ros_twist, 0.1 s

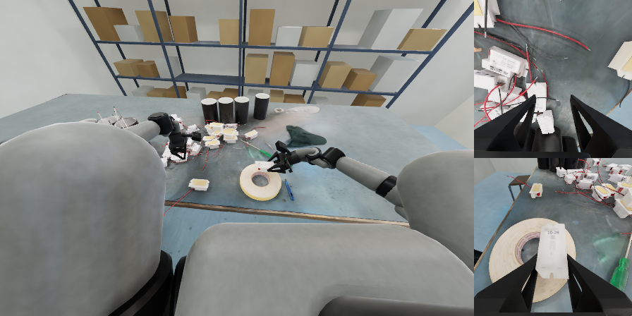R 470 -92 69, 1 84 -54, 100 -2 -1, 42. L 542 329 77, 0 -5 -100, -98 -22 1, 59. Base. Camera 64 61 547, 69 0 -72, 0 -100 1

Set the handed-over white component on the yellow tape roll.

right_twist: {linear: {x: 0.005, y: -0.006, z: -0.040}, angular: {x: 0.03, y: 0.00, z: 0.03}}
right_gripper: {position: 0.000}
left_twist: {linear: {x: 0.042, y: 0.038, z: -0.038}, angular: {x: 0.13, y: 0.04, z: -0.05}}
left_gripper: {position: 0.060}
cmd_vel: {linear: {x: 0.000, y: 0.000}, angular: {z: 0.00}}
